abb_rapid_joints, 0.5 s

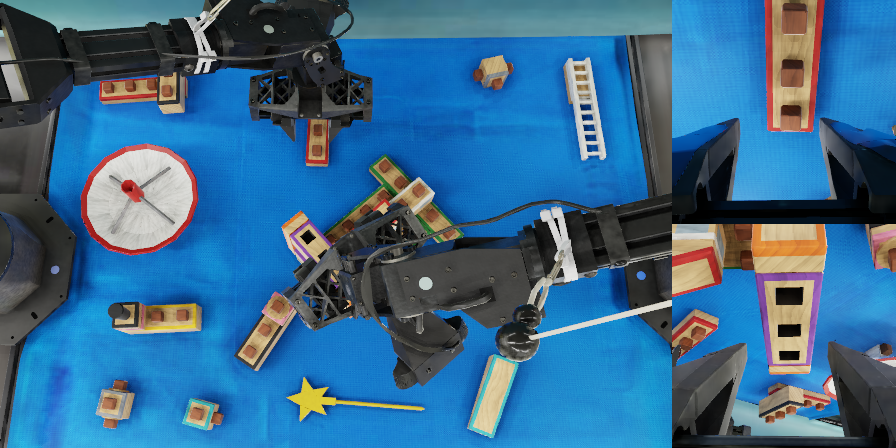R joints 10 15 3 -25 58 -109, -9 16 140, 33 32 -89, -65 76 3, 44. L joints 25 28 -3 0 66 -65, 192 49 54, -1 2 -100, 0 -100 -2, 43. Camera -174 -5 791, 30 2 -95, 2 -100 -2
T_ROB_R: MoveAbsJ [9.9,15.5,3.0,-25.1,58.1,-109.2], vmax, fine, tool0;
T_ROB_R: g_MoveTo 43.8;
T_ROB_L: MoveAbsJ [25.1,28.0,-2.8,-0.2,66.4,-65.2], vmax, fine, tool0;
T_ROB_L: g_MoveTo 43.0;

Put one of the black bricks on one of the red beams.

T_ROB_R: g_MoveTo 44.0;
T_ROB_L: MoveAbsJ [25.2,26.7,-3.5,-0.6,66.2,-64.9], vmax, fine, tool0;
T_ROB_L: g_MoveTo 44.1;
